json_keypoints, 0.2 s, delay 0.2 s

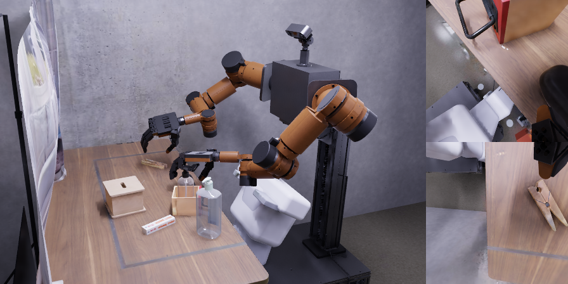R 544 -343 120, -6 -23 -97, -77 63 -10, 101, tips -93 -62 158, -141 -168 151, -116 -189 148, -38 -91 42, -19 -109 35. L 463 -44 62, 5 -1 -100, 100 1 5, 104, tips -93 62 158, -143 172 148, -119 193 145, -37 91 42, -18 109 35. Camera 987 1677 902, -32 -88 -34, -94 34 0
{"right": {"points": [551.2, -315.6, 236.3, 590.4, -381.0, 125.7, 497.7, -304.9, 113.6], "thumb": [-93.3, -61.7, 158.2], "index": [-140.5, -168.2, 150.6], "middle": [-116.1, -188.8, 147.9], "ring": [-37.8, -90.6, 41.7], "little": [-18.6, -109.0, 35.1]}, "left": {"points": [456.3, -43.0, 181.7, 524.7, -43.8, 65.1, 400.5, -44.9, 58.6], "thumb": [-92.8, 62.1, 158.0], "index": [-143.4, 172.2, 148.2], "middle": [-119.2, 193.0, 145.1], "ring": [-37.1, 90.6, 42.1], "little": [-18.0, 108.9, 35.4]}}

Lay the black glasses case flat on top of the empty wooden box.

{"right": {"points": [551.1, -315.5, 236.2, 590.1, -380.8, 125.6, 497.8, -305.0, 113.5], "thumb": [-92.7, -62.0, 158.0], "middle": [-116.7, -189.4, 147.7], "ring": [-37.7, -90.7, 42.3], "little": [-18.6, -109.2, 35.5]}, "left": {"points": [461.0, -48.4, 144.6, 516.4, -47.3, 27.5, 418.9, -48.8, 22.1], "thumb": [-93.0, 66.8, 154.7], "index": [-126.2, 153.2, 153.0], "middle": [-100.7, 171.3, 150.7], "ring": [-37.2, 90.7, 42.2], "little": [-18.0, 109.0, 35.4]}}
